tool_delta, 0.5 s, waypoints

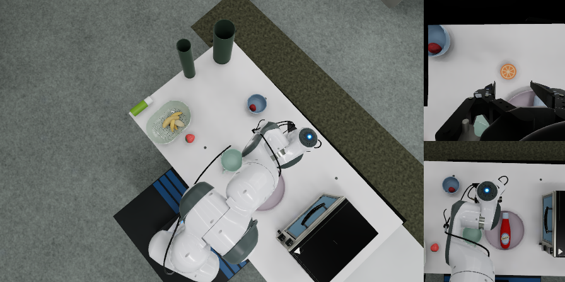R 328 1182 109, -1 100 -1, 69 0 -72, 76. Camera 1299, 0 99 13, 100 0 0

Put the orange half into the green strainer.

R516504513499501500499
